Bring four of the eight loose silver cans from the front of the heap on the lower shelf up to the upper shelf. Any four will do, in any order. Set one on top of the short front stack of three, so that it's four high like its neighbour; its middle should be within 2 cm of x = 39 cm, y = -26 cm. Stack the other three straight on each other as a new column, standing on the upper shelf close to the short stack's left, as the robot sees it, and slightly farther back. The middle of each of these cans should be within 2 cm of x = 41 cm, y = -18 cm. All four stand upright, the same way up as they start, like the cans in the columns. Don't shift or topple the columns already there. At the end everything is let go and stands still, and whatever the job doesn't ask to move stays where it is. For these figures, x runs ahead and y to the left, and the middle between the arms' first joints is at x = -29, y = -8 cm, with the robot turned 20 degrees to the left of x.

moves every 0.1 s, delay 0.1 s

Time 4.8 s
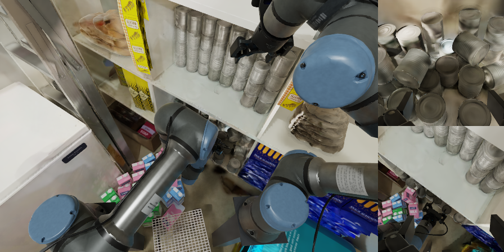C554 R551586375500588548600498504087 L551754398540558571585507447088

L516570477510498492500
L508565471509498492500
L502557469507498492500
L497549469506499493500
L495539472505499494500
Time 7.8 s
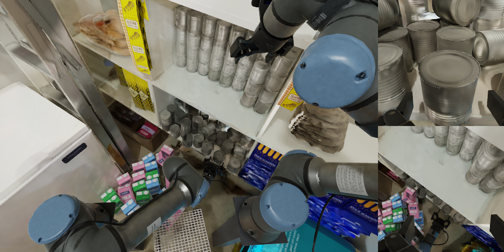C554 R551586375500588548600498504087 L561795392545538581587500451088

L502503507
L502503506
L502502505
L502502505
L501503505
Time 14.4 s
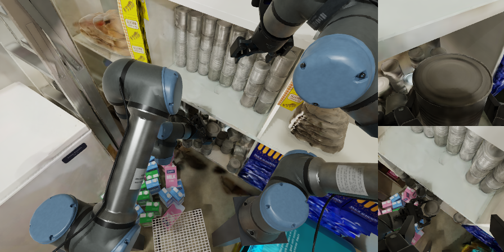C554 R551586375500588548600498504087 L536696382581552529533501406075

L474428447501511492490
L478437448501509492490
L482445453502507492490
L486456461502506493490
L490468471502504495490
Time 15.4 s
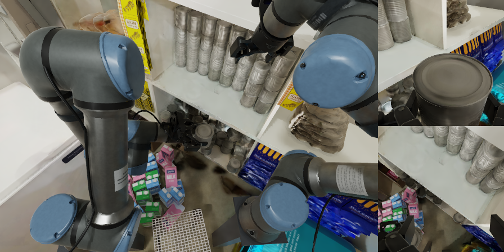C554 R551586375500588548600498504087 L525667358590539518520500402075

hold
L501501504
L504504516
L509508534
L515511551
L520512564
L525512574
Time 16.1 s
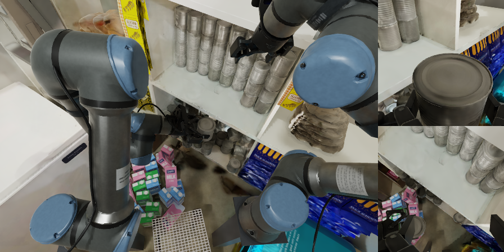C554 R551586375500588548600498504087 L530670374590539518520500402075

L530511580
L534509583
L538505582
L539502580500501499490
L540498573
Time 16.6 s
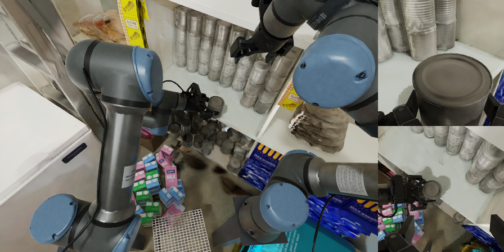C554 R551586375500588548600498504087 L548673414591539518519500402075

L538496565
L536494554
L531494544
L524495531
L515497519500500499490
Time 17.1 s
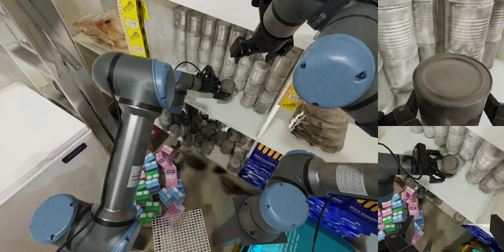C554 R551586375500588548600498504087 L562670435591538518519500402075

L507499508
L502500502
hold
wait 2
L504504502
L506507504
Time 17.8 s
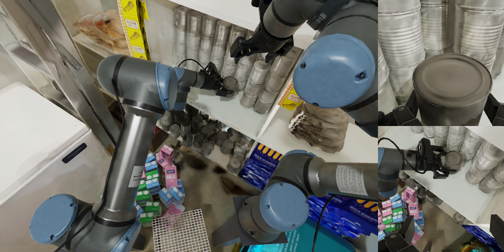C554 R551586375500588548600498504087 L564671437591537517519500402075

L505507504
L505506503
L506506503
L507507503
L505507503
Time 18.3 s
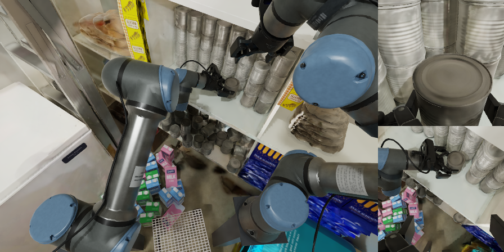C554 R551586375500588548600498504087 L567673438591537517519500402075

L505506503
L505506503
L505505502
L504505502
L504504502
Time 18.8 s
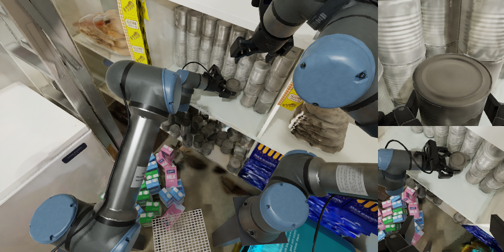C554 R551586375500588548600498504087 L569676439591537517519500402075

L504504501
L503504501
L503504501
L502503502
L502503501
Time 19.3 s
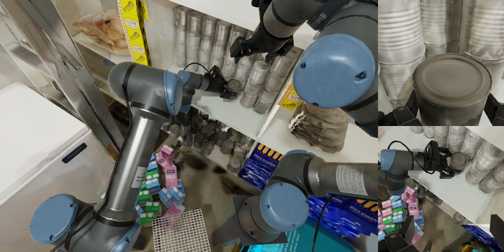C554 R551586375500588548600498504087 L570677439591537517519500402075

L502503501
L502503501
L502503501
L501503501
L501503501
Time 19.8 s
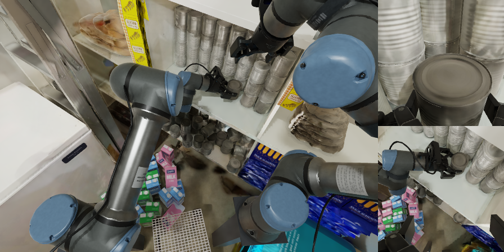C554 R551586375500588548600498504087 L571678439591537517519500402075

L501502501
L502503501
L502503500
L502503501
L501503501
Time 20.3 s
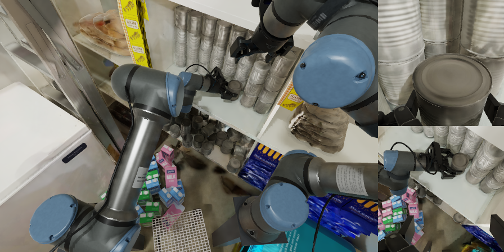C554 R551586375500588548600498504087 L572679439591537517519500402075

L501503501
hold
hold
hold
hold
L500500500500499500514
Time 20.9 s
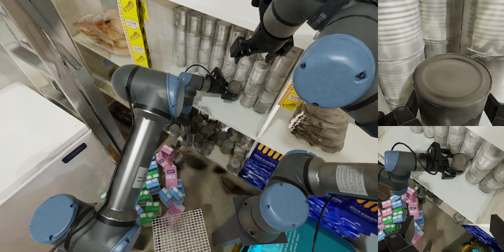C554 R551586375500588548600498504087 L572680439591537518519500402075

L500500500500500500514
L495497499500500500514
L490495497500500500510
L485492497
L485491498
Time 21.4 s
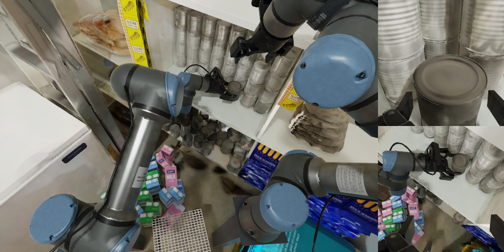C554 R551586375500588548600498504087 L569678438591537518519500402088

L485490498
L486490498
L486489497
L486489498
L487488498
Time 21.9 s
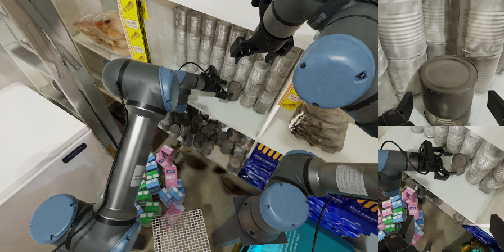C554 R551586375500588548600498504087 L563674438591537518519500402088

L487488498
L488488498
L487488498
L492492499
L495496499
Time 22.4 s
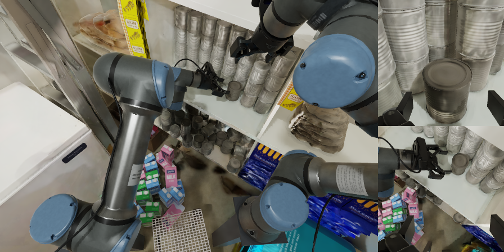C554 R551586375500588548600498504087 L558669437591537518519500402088

L499499500
hold
hold
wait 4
L501503497499499501500
L503511486499496503500
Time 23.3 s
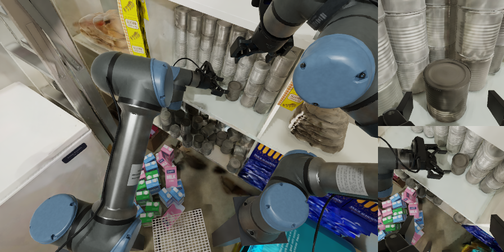C554 R551586375500588548600498504087 L558669437591538518520500402088

L505521470498492505500
L506528453497487507500
L501529442497483508500
L494526432497480508500
L484519427498478506500
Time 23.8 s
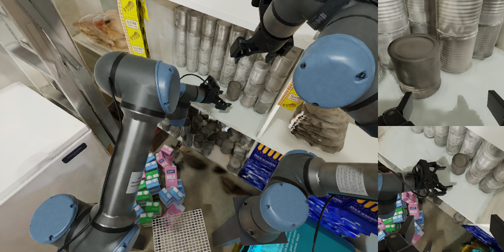C554 R551586375500588548600498504087 L557681413579549538543500410088

L475510424499476503500
L467501426501476501500
L462493431501478499500
L462488440501481498500
L468486454501485498500
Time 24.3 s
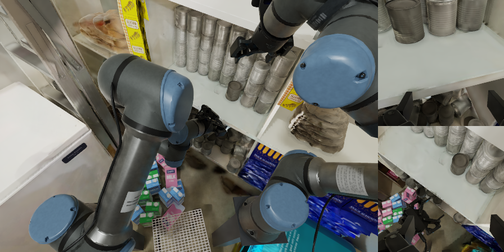C554 R551586375500588548600498504087 L541680383561549562571500430088

L479490470501491499500
L491495487501496499500
L498499496
hold
hold
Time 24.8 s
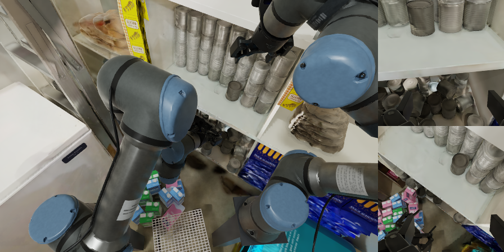C554 R551586375500588548600498504087 L537678378558547566575500434088

hold
L501503502
L504509508499498501500
L508518518499496501500
L511529527499494501500
L514539534499492500500
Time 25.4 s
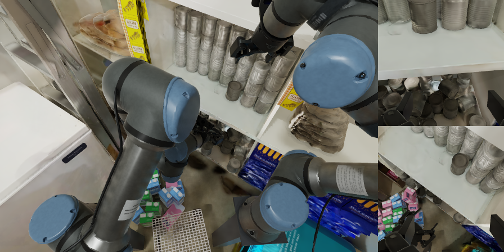C554 R551586375500588548600498504087 L539683383555548568578500437088

L517548538499490500500
L519556541499488501500
L519565541499487501500
L519571539499486501500
L518577535499486500500
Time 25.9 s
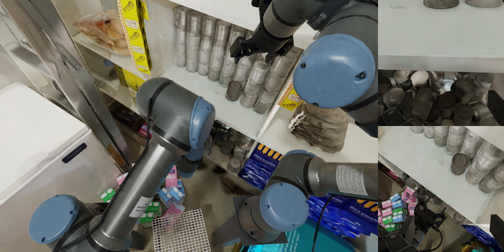C554 R551586375500588548600498504087 L549712402539550577589500455088

L516581530500485500500
L513584523501485500500
L509584516502484500500
L505584509503485500500
L500581502503485500500
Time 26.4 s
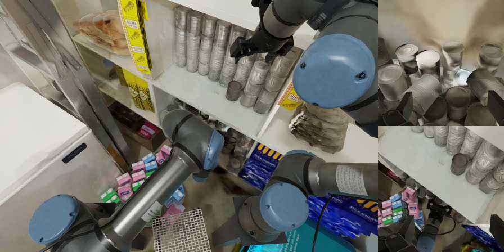C554 R551586375500588548600498504087 L554746411522548585597501475088

L496577496504486500500
L491572490504486500500
L488565486504487500500
L486558482504488499500
L485549482504490499500
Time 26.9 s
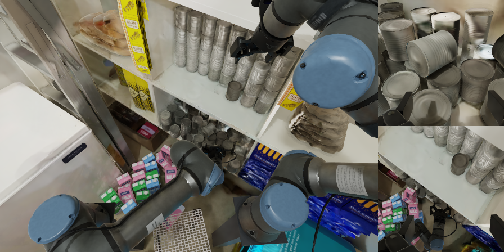C554 R551586375500588548600498504087 L549779406502542591600501498088

L485541482504492499500
L486532485503493500500
L490523487503495500500
L493514492502497500500
L497506496
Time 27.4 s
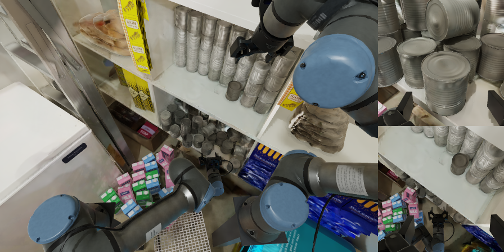C554 R551586375500588548600498504087 L544791401494538592600500506088

L499502499
hold
hold
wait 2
L499502505
L499504510
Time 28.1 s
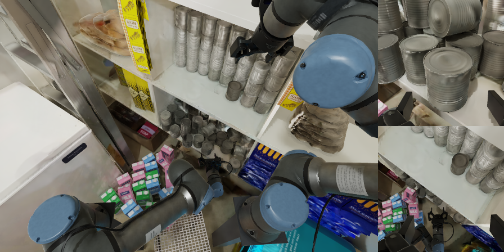C554 R551586375500588548600498504087 L544792402494537593600500506088

L499506515
L498506515
L499504510
L498504509
L499504510
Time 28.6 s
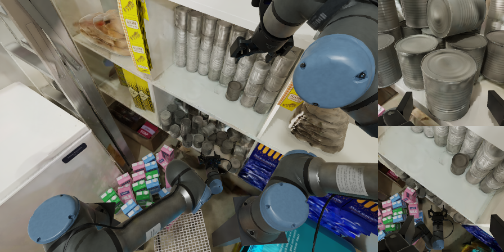C554 R551586375500588548600498504087 L544794407494537593600500506088

L498504511
L499504510
L499504508
L499504509
L498503507
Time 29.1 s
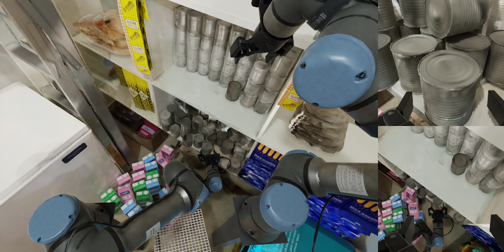C554 R551586375500588548600498504087 L544795410494538593600500506088

L498502507
L499502506
L499502507
L499503506
L499502505
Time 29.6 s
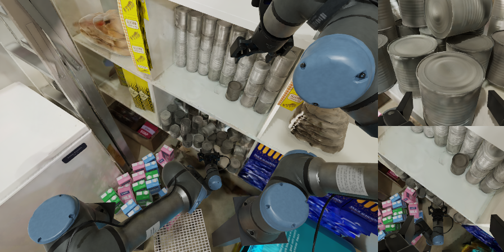C554 R551586375500588548600498504087 L544796413494538593600500506088

L499502504
L499501503
L499502503
L499501504
L499502504
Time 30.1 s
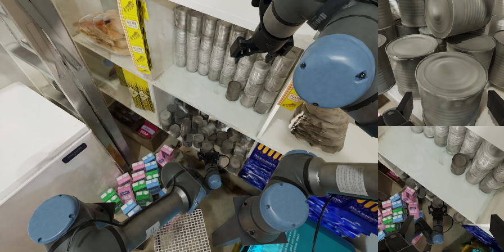C554 R551586375500588548600498504087 L544797414494538593600500506088

L499501504
L500502503
L499501503
L499501503
L499501503
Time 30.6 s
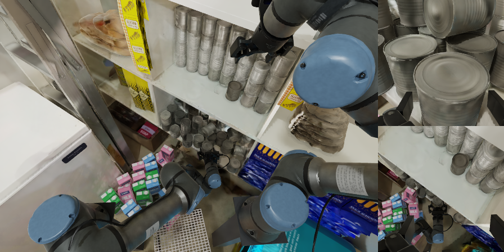C554 R551586375500588548600498504087 L543797415494538593600500506088

L499501504
L499502504
L499501504
L499501502
L499501502500500500460
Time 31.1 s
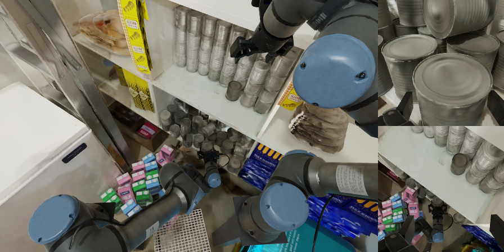C554 R551586375500588548600498504087 L543798417494538593600500506088

L499501502500500500460
L500501502500500500460
L499500501500500500466
L500500500500500500466
L499500500500500500466
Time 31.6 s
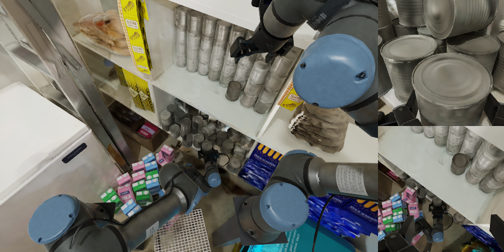C554 R551586375500588548600498504087 L543798417494537593600500506075

hold
hold
L500498495
L501495490
L502493486
L503492486
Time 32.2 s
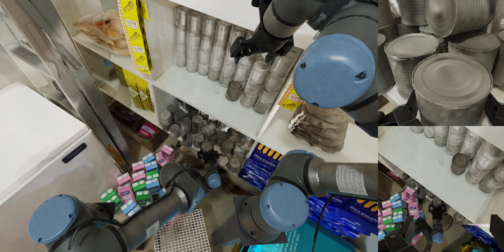C554 R551586375500588548600498504087 L543797414494538592600501506075

L503492486
L502493485
L503493485
L503493486
L503494491
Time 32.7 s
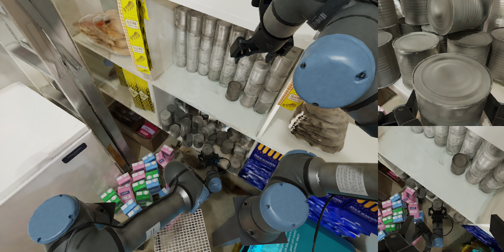C554 R551586375500588548600498504087 L544795407494538592600501506075

L502494492
L502494492
L502493490
L502493492
L502494492
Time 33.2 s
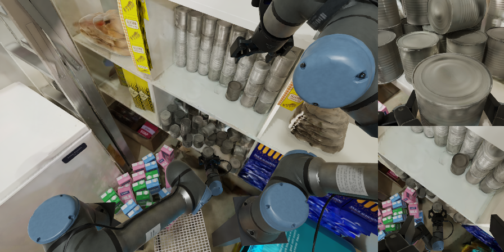C554 R551586375500588548600498504087 L544794403494538592600501506075

L502494493
L502494494
L502494495
L502494495
L502494495
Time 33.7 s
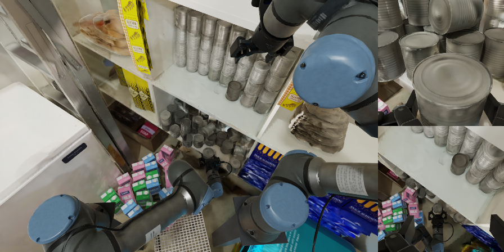C554 R551586375500588548600498504087 L544792400494538592600501506075

L502494496
L502495496
L502495497
L502495498
L502492495
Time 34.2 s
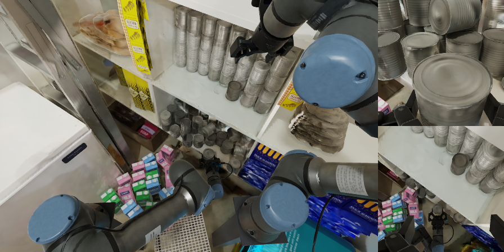C554 R551586375500588548600498504087 L544791398494538592600501506075

L502490491
L502491492
L502494497
L501497500
L501497500
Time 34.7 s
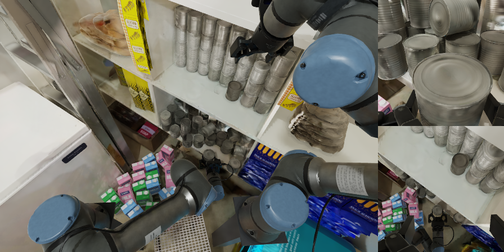C554 R551586375500588548600498504087 L544789396494538592600500506075

L501497500
L501498500
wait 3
L500499502
L501496508498501501490
L501491516496503502490
L500486524494506504490
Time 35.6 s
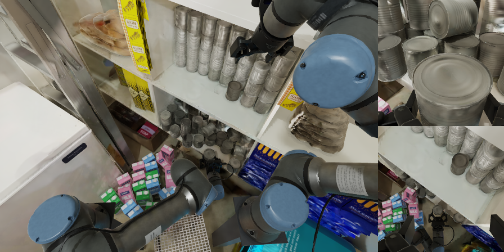C554 R551586375500588548600498504087 L545788398495539592600501505075

L499481530493508504490
L497475534491510505490
L494468537490511504490
L489462536490513505490
L484456535490514504490
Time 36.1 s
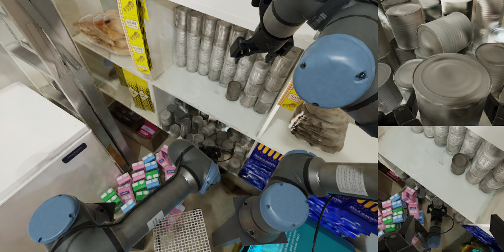C554 R551586375500588548600498504087 L543776413506551586599508488075

L479450531490516504490
L474443525490517503490
L470437517491518502490
L467432508492519500490
L464428499494519499490
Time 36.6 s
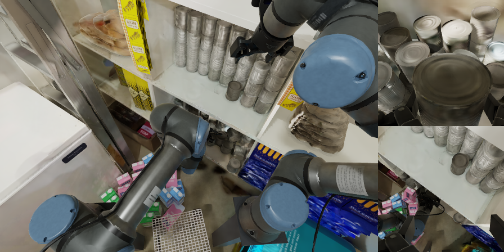C554 R551586375500588548600498504087 L531747423527565571591508458075

L462425488495520498490
L462422478497519497490
L464421469499519495490
L467421462501518494490
L470424457502517493490
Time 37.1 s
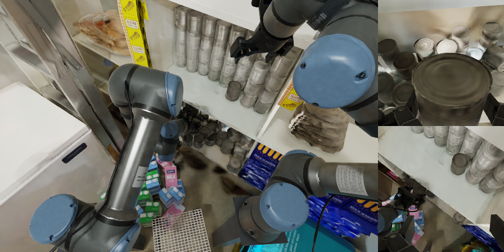C554 R551586375500588548600498504087 L514712411551564558574501433075

L475428452503516493490
L479433451504514493490
L483438451505512494490
L487445454505510494490
L491453458505509495490
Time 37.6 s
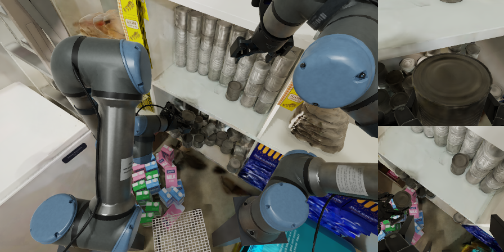C554 R551586375500588548600498504087 L505683389567555550560499420075

L494462465504507495490
L496472474504505496490
L497483484502503497490
L499493493
L499498498
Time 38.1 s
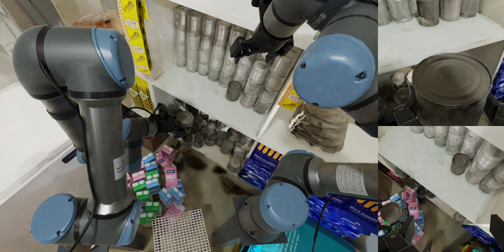C554 R551586375500588548600498504087 L504674381573549547555500416075

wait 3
L502501503
L507502513500502500490
L514503528501504499490
L522503542501506498490
L530501552501508497490
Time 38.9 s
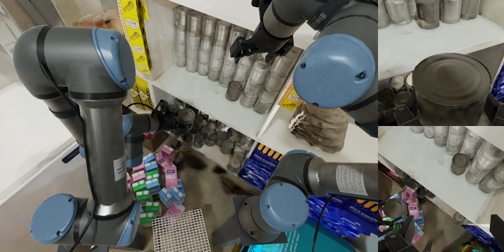C554 R551586375500588548600498504087 L508674389575548545551500414075

L538497559501509497490
L545492564502511497490
L552486565502511497490
L556480563502511496490
L559474557501511496490
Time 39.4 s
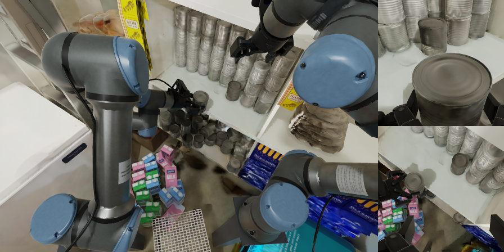C554 R551586375500588548600498504087 L532669419585543532536500407075

L560470551501511496490
L558467543501511497490
L553468534501509497490
L545471525501508498490
L536477517500506498490
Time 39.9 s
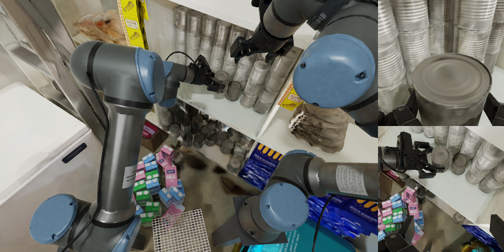C554 R551586375500588548600498504087 L555655436590538520522500402075

L522485509500504499490
L510494503
L503499500
hold
hold
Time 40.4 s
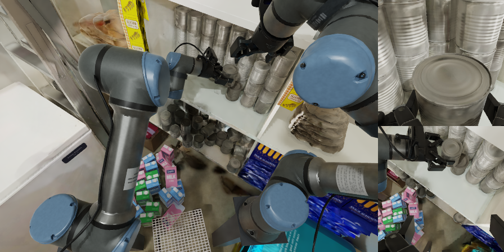C554 R551586375500588548600498504087 L560652437591538518519500402075

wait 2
L505501501
L509502502
L513504503
L512504503
L508503502
L507503502
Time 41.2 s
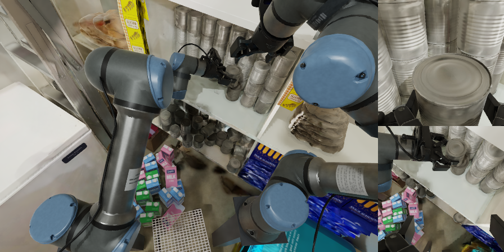C554 R551586375500588548600498504087 L564653438591538517519499402075

L507503502
L508504502
L507504501
L506504501
L506503501
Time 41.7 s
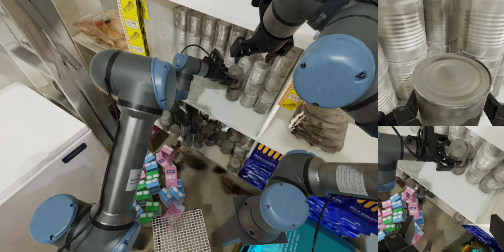C554 R551586375500588548600498504087 L567655438591538517519499402075

L505503502
L505503502
L504503501
L504503501
L503503501
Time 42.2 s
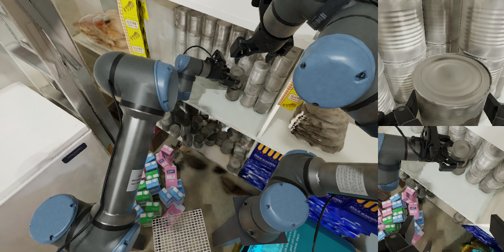C554 R551586375500588548600498504087 L569656439591538517519499402075

L503503501
L503502501
L502502501
L502501501
L501502500
